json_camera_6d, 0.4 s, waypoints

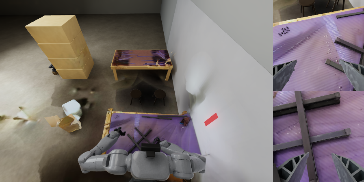R 253 659 1285, -17 36 92, 86 -39 31, 42. L -183 499 1284, 21 11 97, 95 23 -23, 82. Camera 1539, -1 -63 -78
{"right": {"position": [0.253, 0.659, 1.285], "rotation": [-0.472, -0.847, 0.243, 0.865, -0.392, 0.314], "gripper": 0.042}, "left": {"position": [-0.183, 0.499, 1.284], "rotation": [0.251, -0.966, 0.054, 0.945, 0.233, -0.229], "gripper": 0.082}}

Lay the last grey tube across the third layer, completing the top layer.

{"right": {"position": [0.355, 0.651, 1.291], "rotation": [-0.393, -0.875, 0.282, 0.911, -0.330, 0.249], "gripper": 0.042}, "left": {"position": [-0.183, 0.499, 1.284], "rotation": [0.251, -0.966, 0.054, 0.945, 0.233, -0.229], "gripper": 0.083}}
